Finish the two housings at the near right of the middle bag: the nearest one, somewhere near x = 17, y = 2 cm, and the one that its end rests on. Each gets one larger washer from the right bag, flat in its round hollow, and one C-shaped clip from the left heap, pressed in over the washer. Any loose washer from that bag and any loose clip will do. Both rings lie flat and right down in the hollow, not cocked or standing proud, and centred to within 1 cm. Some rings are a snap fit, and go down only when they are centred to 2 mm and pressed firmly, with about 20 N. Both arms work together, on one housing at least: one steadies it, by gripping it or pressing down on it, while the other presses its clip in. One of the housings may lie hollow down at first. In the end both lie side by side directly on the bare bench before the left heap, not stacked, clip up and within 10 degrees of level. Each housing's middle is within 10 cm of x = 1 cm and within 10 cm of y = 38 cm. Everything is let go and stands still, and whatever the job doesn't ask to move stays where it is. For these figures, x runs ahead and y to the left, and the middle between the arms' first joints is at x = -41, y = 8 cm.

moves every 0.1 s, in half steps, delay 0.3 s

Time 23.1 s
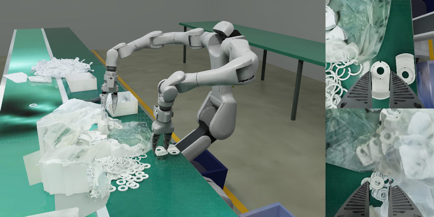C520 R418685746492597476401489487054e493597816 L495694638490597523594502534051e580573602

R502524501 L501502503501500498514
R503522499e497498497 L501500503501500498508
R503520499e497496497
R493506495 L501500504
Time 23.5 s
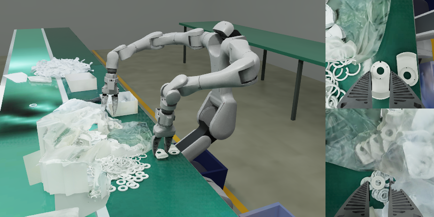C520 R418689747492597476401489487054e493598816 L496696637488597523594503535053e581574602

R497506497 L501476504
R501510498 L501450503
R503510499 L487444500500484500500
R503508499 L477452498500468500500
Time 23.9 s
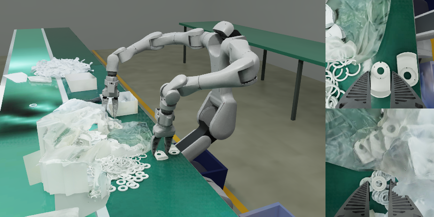C520 R418692747492597476401489487054e493598816 L496695638489597523594502534058e581573602

R503506499 L475470497498458499500
R503506499 L477486500499452497500
R503504499 L479498499499448496500
L481504500499448496500
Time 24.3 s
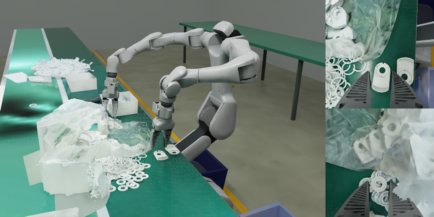C520 R418694747492597476401489487054e493599816 L493686637485597521585502552058e581571602

L484506498498448495500
L486510497498450493500
L488514498501450492495
L487516500501448492495
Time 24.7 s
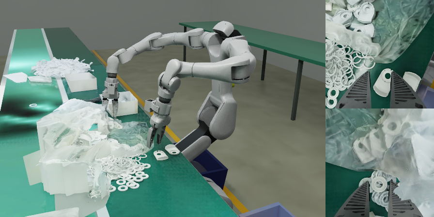C520 R418694747492597476401489487054e493599816 L487684637479597514559501581058e576573603

L474504495499442496500
L468498495497436497500e457476514
L465496490498432495500e456466516
L456484482496430499500e460466517
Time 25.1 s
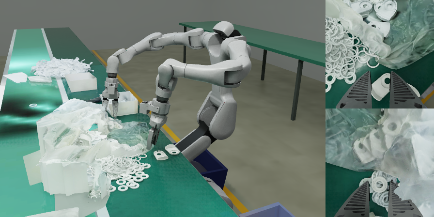C520 R418694747493597476401489487054e493599816 L485686637480598508532499595054e569576605

Re496490499 L453480483496436501500
Re496488499 L458484493498446499500
R494492498 L468494499499454497500
R496496499 L465486496497458501500
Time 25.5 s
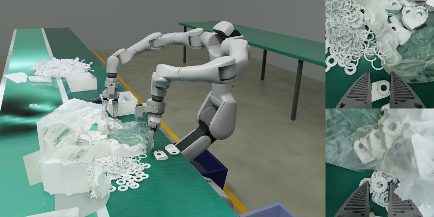C520 R419695747493597476401490487054e493598816 L480687635482598498486500599054e561571608

R498496499 L463476497498470506500
L473482499499480504500
L489492500500490500500e486478514
L493492502e493486508
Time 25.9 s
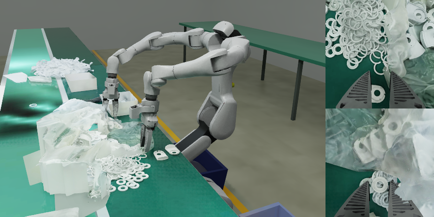C520 R418694747493597476401489487054e493598816 L476687634485599492458501591054e555565612

L492492504
L496496505
L496496505
L496496505
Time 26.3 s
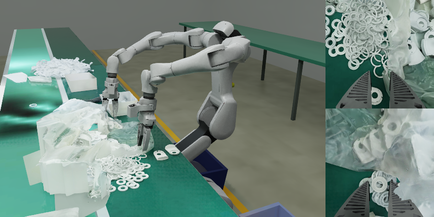C520 R418694747493597476401489487054e493597816 L475687634486599491454501589054e553562614

L497496503
hold
hold
hold
hold
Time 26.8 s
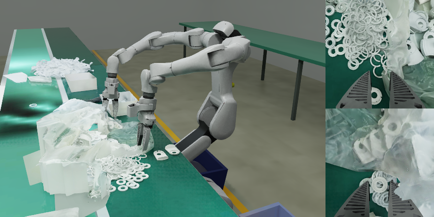C520 R419694747493597476401489487054e493597816 L474686634486599492454501589054e553562614

R500500500500500500476 L501512496
R500500500500500500476 L502524494
R500500500500500500490 L503534491
R500500500500500500490 L505540491e482494515
R500480500500500500490 L504536495e479486518
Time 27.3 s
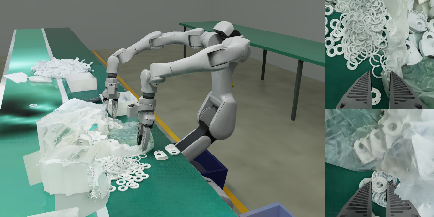C520 R419694747493597476401489487040e493597816 L474688635485599493454500589054e552562614

R500458500 L491514497
R534448500503496499490 L497514497
R570450500505494498490 L502516494
R599472502508492496490 L504514495e486486514
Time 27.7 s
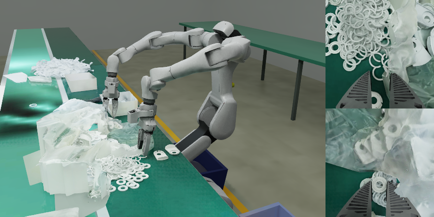C520 R419691746493597476401490487040e494596817 L474694634485599493454500589054e550562616

R610490501510490495490 L504514495e486482516
R604498501508490496490 L492500497
R591496501505490498490 L499504497
R563498503505494498490 L503506497
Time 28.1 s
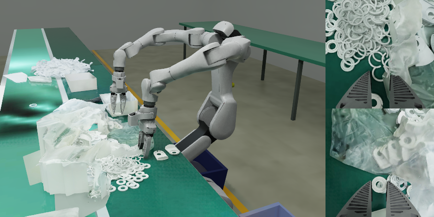C520 R438685745498598480402494480040e496592823 L475697634486599492454500589054e548561617

R538498501 L506506496
R516500502 L506506496e492488510
R505500504 L506506496e492488510
R499500504
